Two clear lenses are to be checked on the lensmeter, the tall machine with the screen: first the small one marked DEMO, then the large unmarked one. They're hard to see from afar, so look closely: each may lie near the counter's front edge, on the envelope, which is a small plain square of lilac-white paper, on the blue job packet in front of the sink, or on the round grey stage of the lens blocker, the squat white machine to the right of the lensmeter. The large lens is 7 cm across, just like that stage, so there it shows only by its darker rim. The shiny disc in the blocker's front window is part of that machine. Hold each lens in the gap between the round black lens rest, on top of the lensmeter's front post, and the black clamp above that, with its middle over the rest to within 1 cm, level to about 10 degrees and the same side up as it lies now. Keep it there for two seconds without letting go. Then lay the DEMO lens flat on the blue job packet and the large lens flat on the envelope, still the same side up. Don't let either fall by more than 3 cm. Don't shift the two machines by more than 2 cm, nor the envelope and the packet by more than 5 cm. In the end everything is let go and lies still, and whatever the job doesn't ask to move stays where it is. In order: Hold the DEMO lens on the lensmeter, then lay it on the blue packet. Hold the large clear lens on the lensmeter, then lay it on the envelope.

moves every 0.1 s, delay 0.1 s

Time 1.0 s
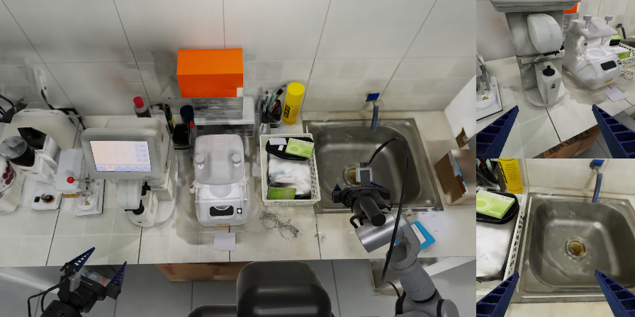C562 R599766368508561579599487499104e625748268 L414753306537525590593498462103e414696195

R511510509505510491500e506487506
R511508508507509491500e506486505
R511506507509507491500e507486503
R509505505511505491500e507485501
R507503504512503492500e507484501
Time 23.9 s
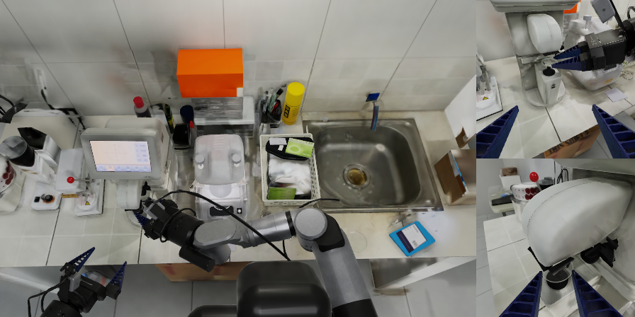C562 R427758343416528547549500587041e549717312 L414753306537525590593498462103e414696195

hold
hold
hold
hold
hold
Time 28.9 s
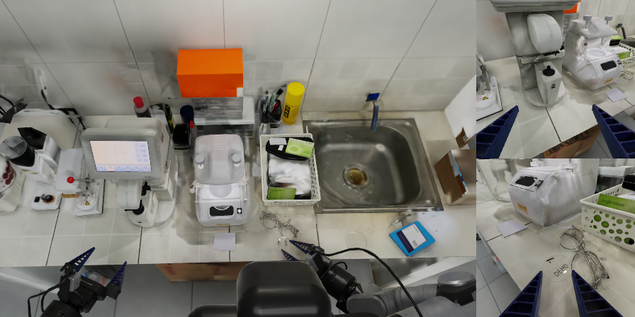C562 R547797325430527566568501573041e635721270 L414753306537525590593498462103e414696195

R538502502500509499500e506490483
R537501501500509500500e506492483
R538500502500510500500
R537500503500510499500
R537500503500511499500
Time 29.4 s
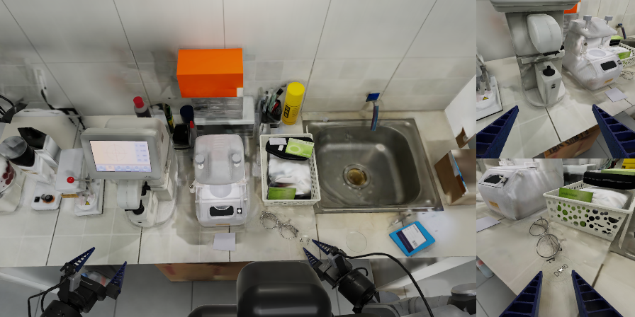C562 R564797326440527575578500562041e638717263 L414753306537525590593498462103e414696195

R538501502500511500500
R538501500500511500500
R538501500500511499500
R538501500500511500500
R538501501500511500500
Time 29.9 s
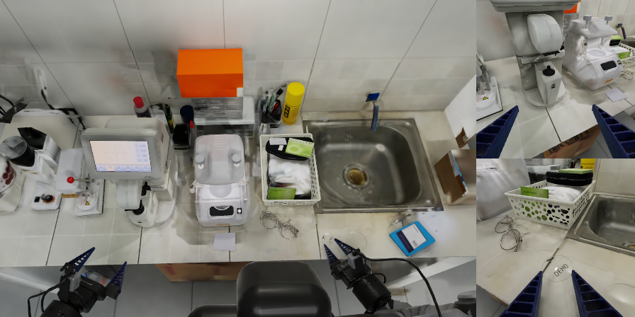C562 R584797328458527587590500544041e639713260 L414753306537525590593498462103e414696195

R538501500499511499500
R537500500500511499500
R538500500500511500500
R538501499500511500500
R538500499500511499500
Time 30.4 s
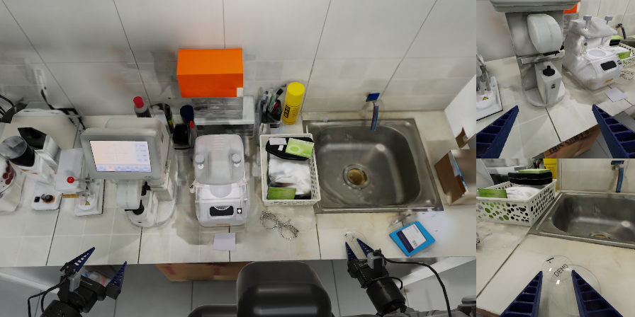C562 R601797329474527593596501527041e639711258 L414753306537525590593498462103e414696195

R537500499499510499500
R538500499500510499500
R538499499500511500500
R537500498500511500500
R538499499500511499500
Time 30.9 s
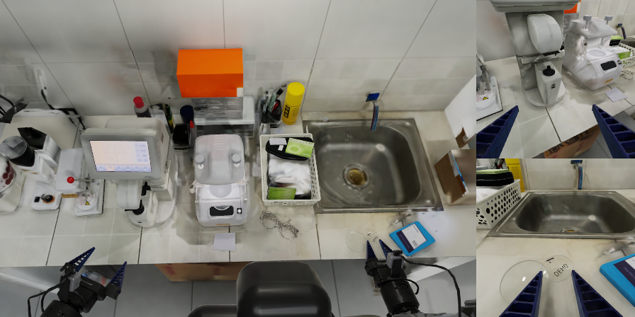C562 R620797329492528596600501508041e639709257 L414753306537525590593498462103e414696195

R537499499500511499500
R537497500501511499500
R534498500501510500500
R529498500500508500500
R524498500500506499500
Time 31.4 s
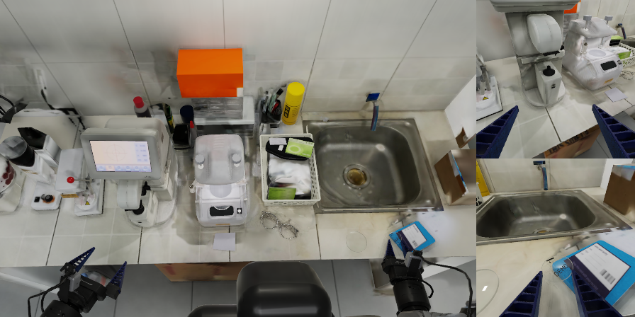C562 R640797329512528595599501488041e639708256 L414753306537525590593498462103e414696195

R513499500500503499500
R510499500500503500500
R512499500500504500500
R513498500501503499500
R510498501501502500500
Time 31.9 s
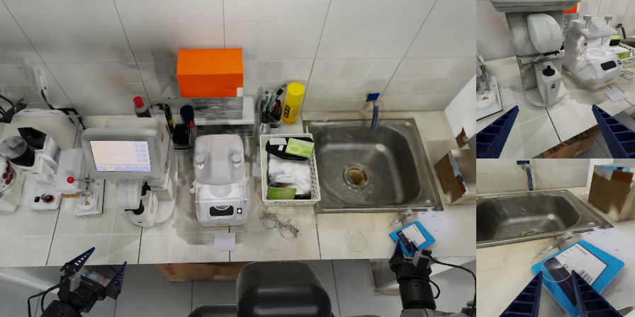C562 R646797329517528594598500482041e639708256 L414753306537525590593498462103e414696195

R508499500500502500500
R506499500500502500500
R506499500
R506499501500502499500
R506499500
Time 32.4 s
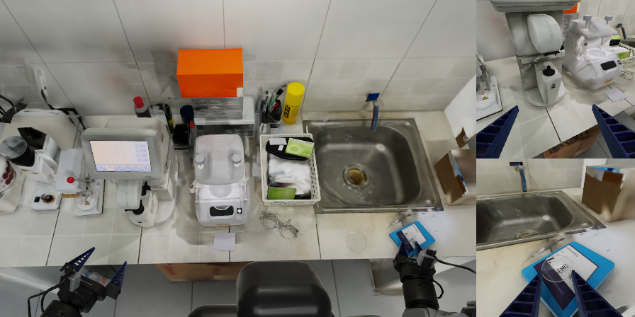C562 R650797329521528594598499478041e639708256 L414753306537525590593498462103e414696195

R503499501501501500500
R502498501
hold
hold
hold
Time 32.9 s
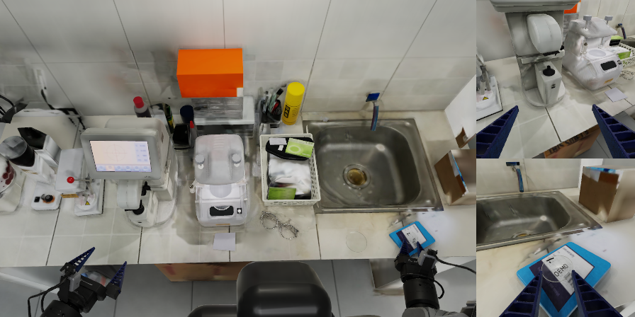C562 R650796329522527594597500478041e639708256 L414753306537525590593498462103e414696195

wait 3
R504502501
R507505502
R507506502
R505505502
R504505501
R502504501
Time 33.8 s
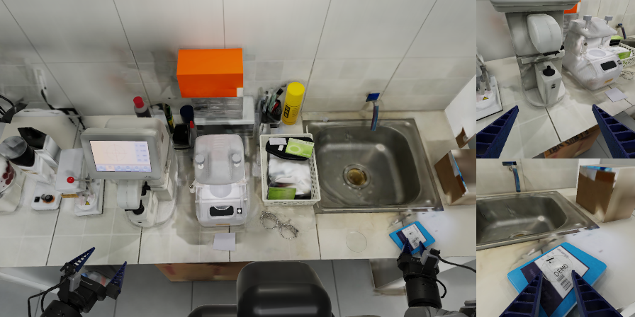C562 R654798330522527594597500477041e639710257 L414753306537525590593498462103e414696195

R501504500
R500505500
R500506500
R500505500
R500503500
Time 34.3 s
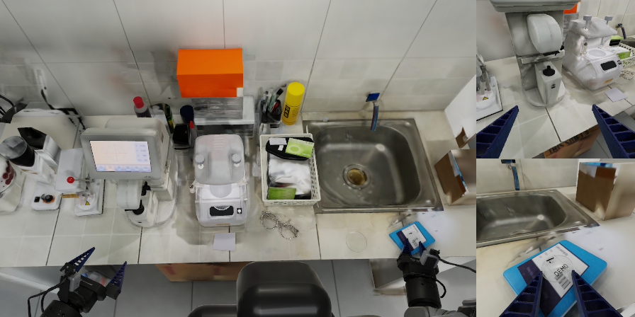C562 R654800330522527594597500477041e639711257 L414753306537525590593498462103e414696195

hold
R499501500499500500515
R499501500499500500515
R500500500500500500509
hold
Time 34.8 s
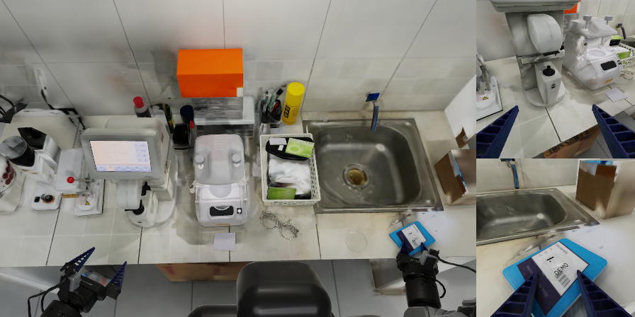C562 R654801330522528594597500477055e639710257 L414753306537525590593498462103e414696195

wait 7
R493489498500499500500
R487479495500498500500
R476485495500495500508
R467498497500493501508
R464504497499493501511
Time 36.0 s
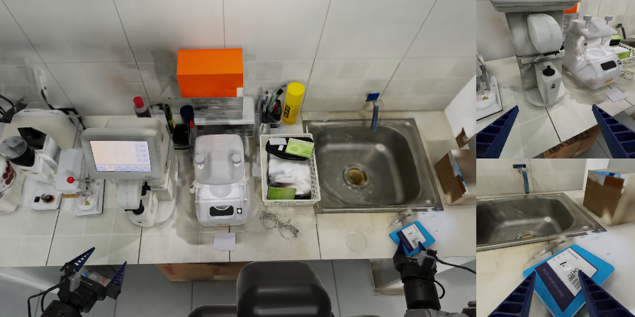C562 R647795329517527595598499483061e639707256 L414753306537525590593498462103e414696195

R464504496499493500507
R464503496500492500509
R464504496499492501506
R464504495499493501509
R464504496499493501507
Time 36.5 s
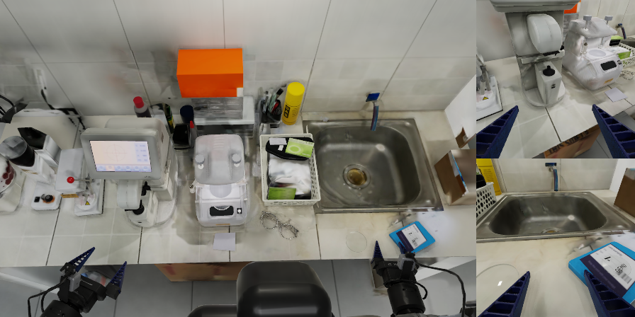C562 R626796327502527596600500498077e639709256 L414753306537525590593498462103e414696195

R467504496499493500509
R472503497499494500506
R477503497500496501500
R487502499
R490501499500498500506
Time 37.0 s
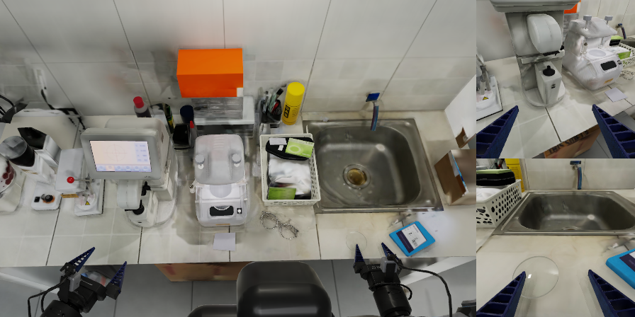C562 R613797326493527596600500507085e639712257 L414753306537525590593498462103e414696195

R489501498499497499506
R488502498
R490501499500498501500
R492501499
R495501499500499500500
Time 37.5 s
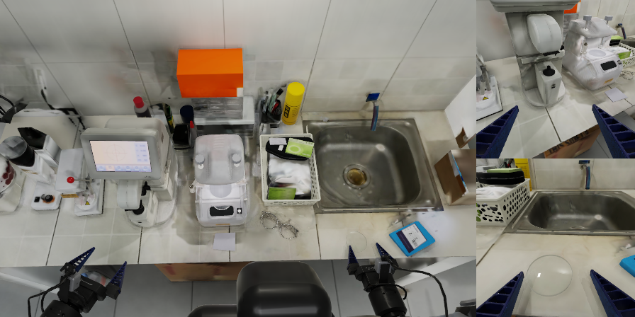C562 R609798326490527596599500511091e639713257 L414753306537525590593498462103e414696195

R495501499
R494501499499498500500
R494501499
R496500499
R497501499
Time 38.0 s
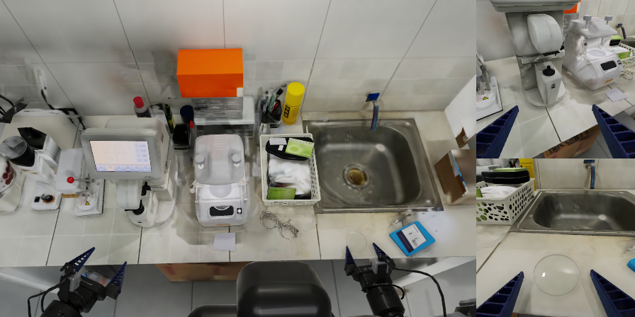C562 R606798325488527595599500513091e639714257 L414753306537525590593498462103e414696195

R499501500
hold
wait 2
R501505503500500500495
R501509505500500500495
R500510506500500500495
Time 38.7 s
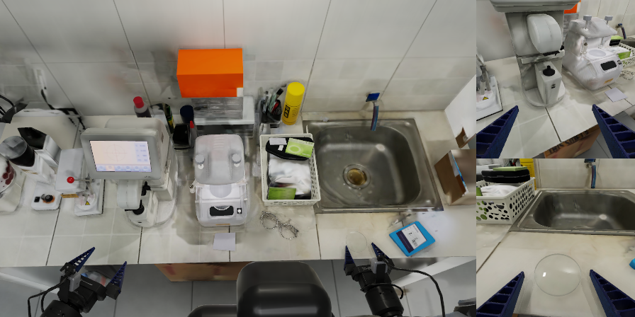C562 R606800326488528595599500513087e639715258 L414753306537525590593498462103e414696195

R500507506
R500506504
R500505502
R500505501
R500503501
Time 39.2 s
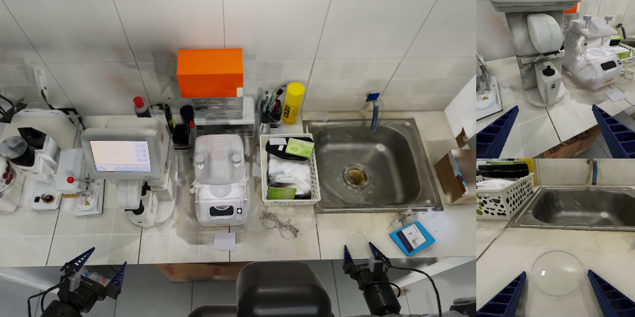C562 R606803328488528595599500513085e639718259 L414753306537525590593498462103e414696195

R500503500
R500504500
R500505500
R500504499
R500504498
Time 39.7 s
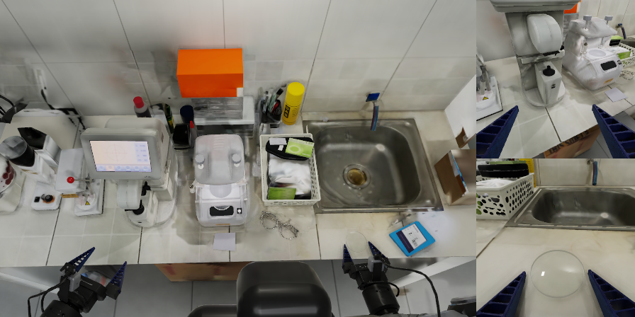C562 R606804328488526596599500513085e638720259 L414753306537525590593498462103e414696195

R500504498
R500504498
R500504497
R500504497
R500504497
R500504497
R500504497
R500504497
R501504497
R500504497
R500504497
R500504497499500500495
R500504497499500500495
R501504497498500500490
R501504497498500500490
R500504497498500500490
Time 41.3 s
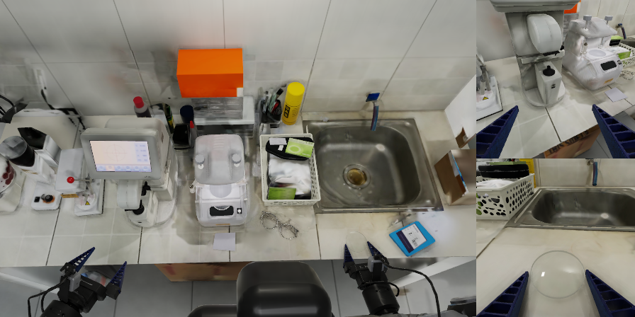C562 R606804328488526596599500513074e638720259 L414753306537525590593498462103e414696195

R500504497499500500490
R500504497499500500490
R500504497499500500495
R500504497498500500495
R500504497498500500495
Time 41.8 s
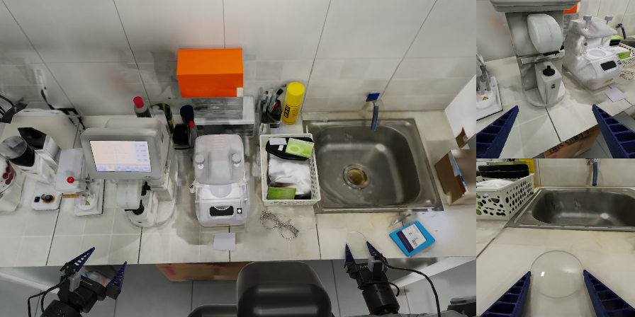C562 R606804329488526596599500513072e638720259 L414753306537525590593498462103e414696195

R500504497498500500505
R500504497
R500504497
R500504497
R500504497
R500504497
R500504497
R500504497
R500504497
R500504497
R500504497
R500504497
R500500497
R500495497
R500489498
R500483500
R500489500
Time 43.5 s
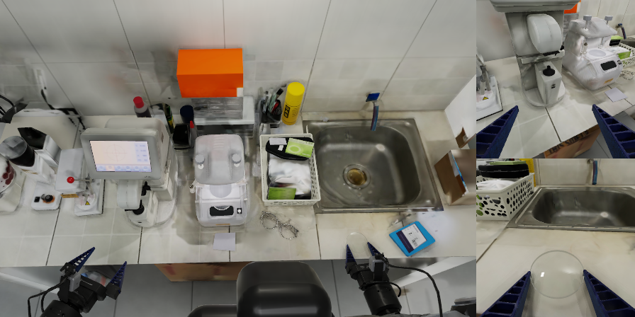C562 R606800327488528595599500513072e639717258 L414753306537525590593498462103e414696195

R499496501
hold
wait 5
R485497500501495500500
R471495499501490500500
R465495498500488500500
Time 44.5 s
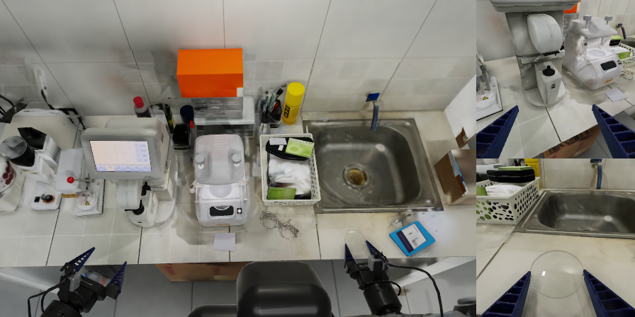C562 R600798327481527594598500520072e639715258 L414753306537525590593498462103e414696195

R465495498500488500500
R466494498500488500500
R466494498500488500500
R466494499500488500500
R465494499500488500500
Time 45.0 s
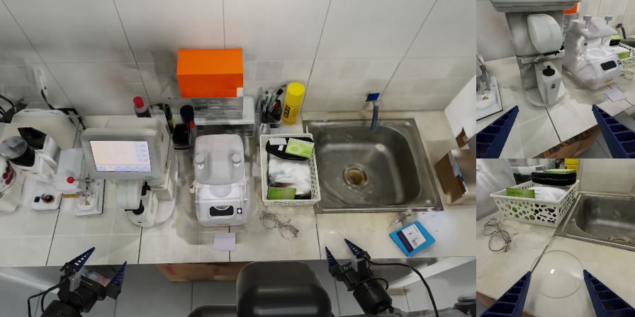C562 R582796326460528588591500541072e639714260 L414753306537525590593498462103e414696195

R465494499500488500500
R465493500501488500500
R465493500501488500500
R465493500500489500500
R464493500500489500500
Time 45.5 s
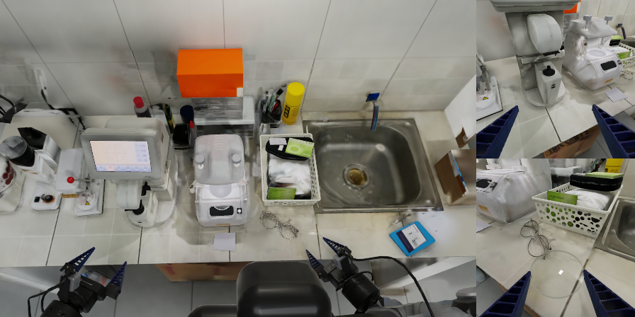C562 R565794325444528578581500558072e638714262 L414753306537525590593498462103e414696195

R464493500501489501500
R465493500501490501500
R464493500501490500500
R464492500500491500500
R465492500500491500500
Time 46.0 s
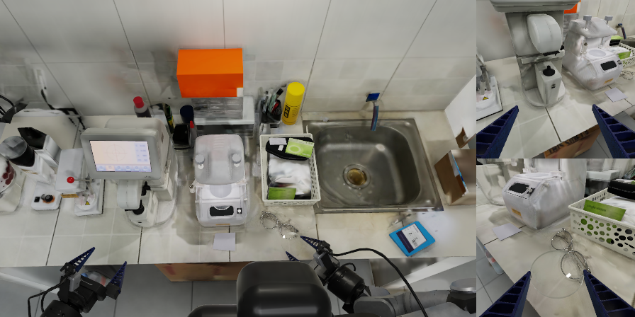C562 R545791324430528565568500573072e636717268 L414753306537525590593498462103e414696195

R464492500501492501500
R465493501501493501500
R464493500500493501500
R465492501500494500500
R464492500500495500500
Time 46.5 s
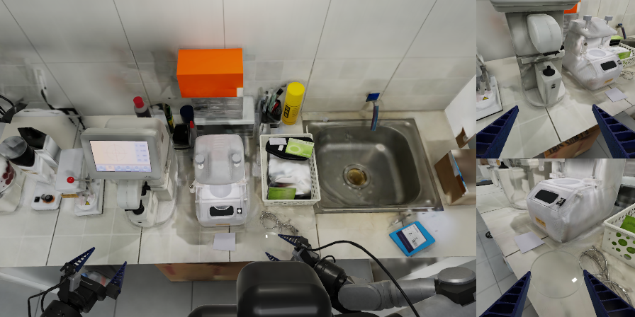C562 R527788324422528556558500581072e632723276 L414753306537525590593498462103e414696195

R464492500501495501500
R465492500501496501500
R467493501500497500500
R465491501500497500500
R466489501500497500500
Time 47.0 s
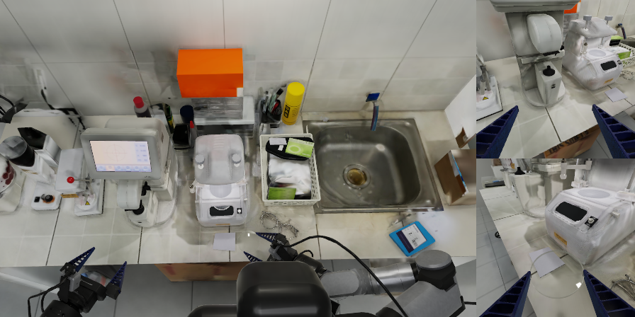C562 R511785324419528551553500585072e625728286 L414753306537525590593498462103e414696195

R466488501500497501500
R467488502
R468488503501498500500
R468486504
R469485505
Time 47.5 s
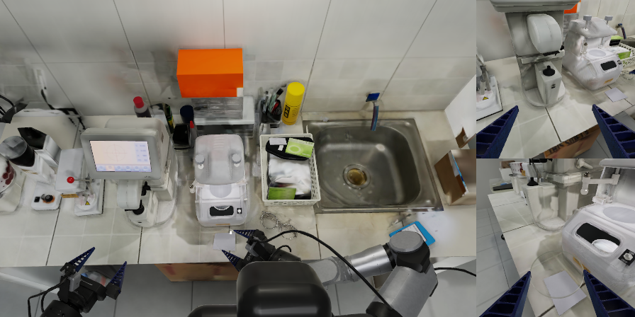C562 R492779324416528547549500587072e610729300 L414753306537525590593498462103e414696195

R468483505501499500500
R469483505
R469481506
R469481506
R469480507
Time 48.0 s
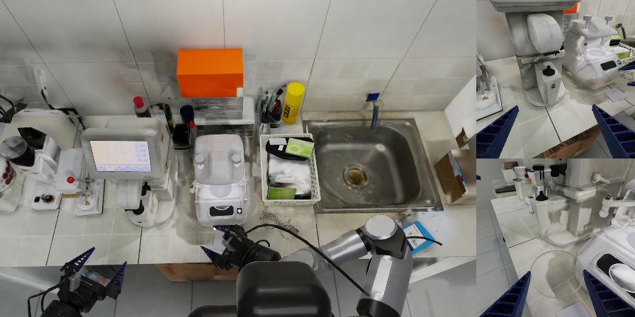C562 R477772325416528546548500588072e596727309 L414753306537525590593498462103e414696195

R469481507
R470481507
R469482508
R469482509
R469484511
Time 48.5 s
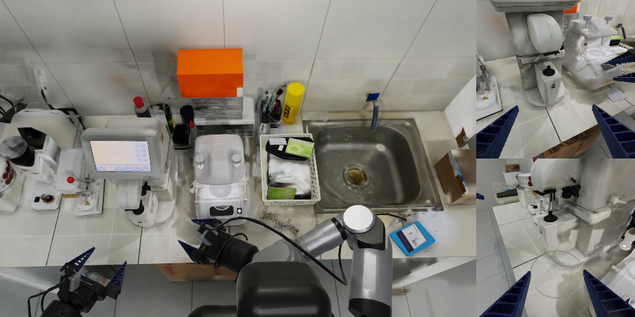C562 R460762327416528546548500588072e578721315 L414753306537525590593498462103e414696195

R469486513
R468490514
R468492516
R469494518
R469495520
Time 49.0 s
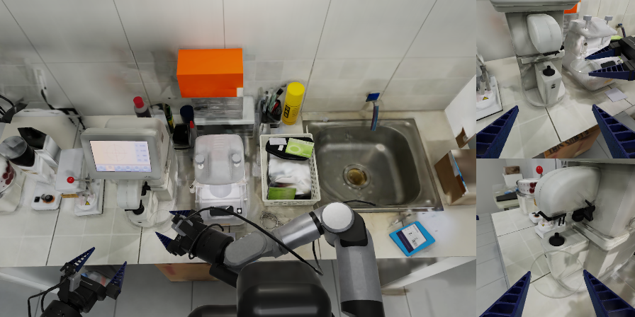C562 R443758333416528546548500588072e564717315 L414753306537525590593498462103e414696195

R472497519
R477498517
R482499514
R490498508
R492498507
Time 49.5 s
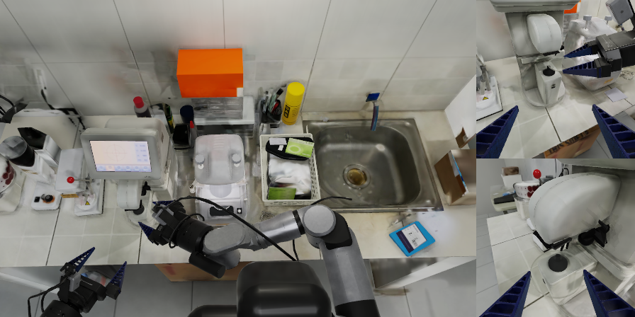C562 R432758339416528546548499588072e554716314 L414753306537525590593498462103e414696195

R491499507
R491498507
R493498506
R494498505
R495499505
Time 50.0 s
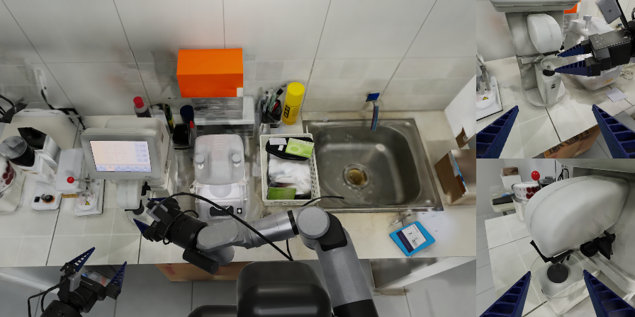C562 R428758342416528546548500588072e550716313 L414753306537525590593498462103e414696195

R495499504
R495499504
R495499504
R497499504e496494499
R499499502e498494500
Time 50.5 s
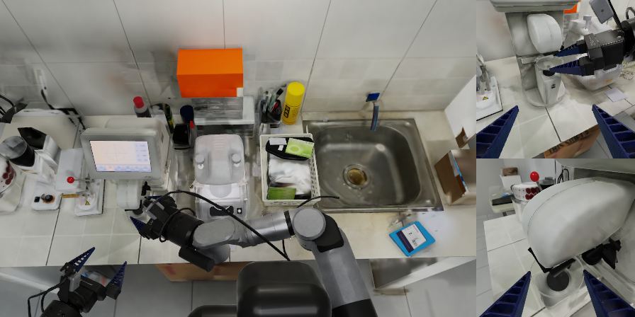C562 R426758343416528546548500587072e548716312 L414753306537525590593498462103e414696195

hold
hold
hold
hold
hold
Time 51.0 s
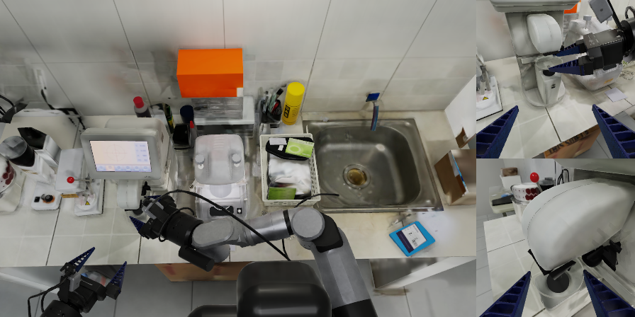C562 R426758343416528547548500588072e548715312 L414753306537525590593498462103e414696195

hold
hold
hold
hold
hold
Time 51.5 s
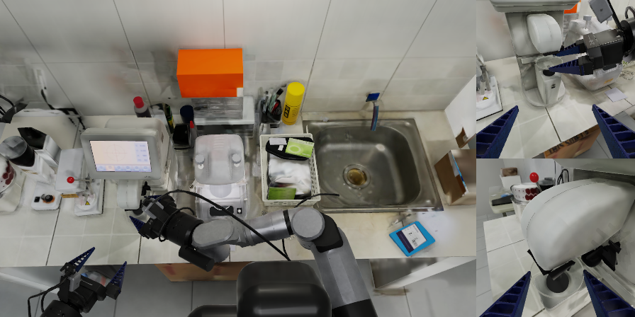C562 R426758343416527547548500588072e548715312 L414753306537525590593498462103e414696195

hold
hold
hold
hold
hold
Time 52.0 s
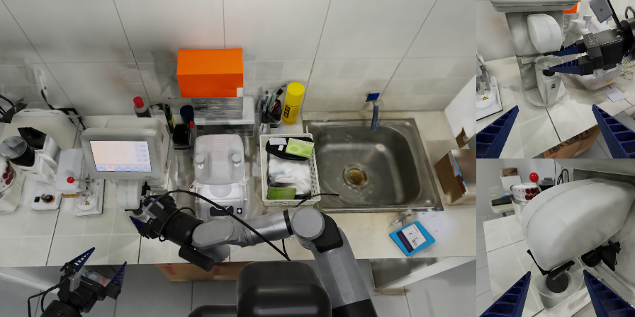C562 R426758343416527547548500587072e548715312 L414753306537525590593498462103e414696195

hold
hold
hold
hold
hold
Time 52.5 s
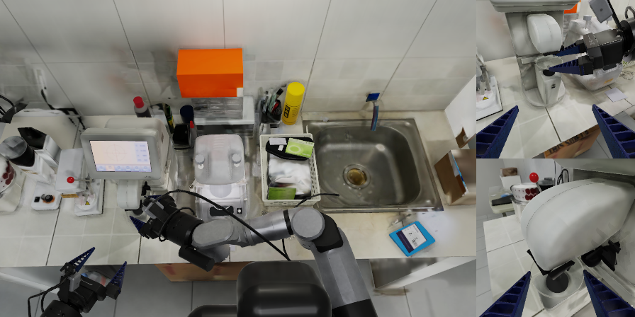C562 R426758343416527547548500587072e548715312 L414753306537525590593498462103e414696195

hold
hold
hold
R512500493
R525500486
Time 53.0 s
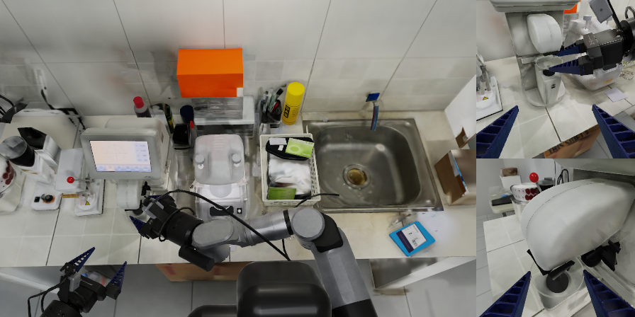C562 R428757343416527547549499587072e550715313 L414753306537525590593498462103e414696195

R531502481
R530503478
R530504479
R530504480
R531507482
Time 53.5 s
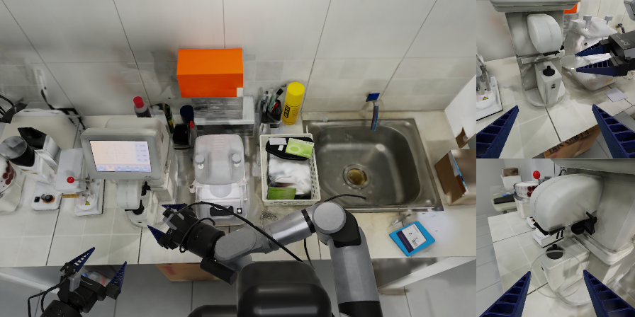C562 R442757335416527547549499587072e562715315 L414753306537525590593498462103e414696195

R531510483
R531515486498502500500
R530517488499503500500
R529521490499503500500
R528524493499503500500
